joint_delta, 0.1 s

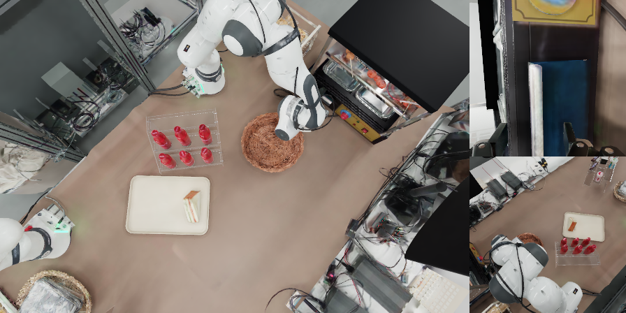R joints 6 26 0 -131 87 112 -66, 467 273 101, 1 94 -35, -2 -35 -94, 55. Camera 525 -410 1214, -14 16 -98, 75 67 0

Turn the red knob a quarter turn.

R499493499493498499496499
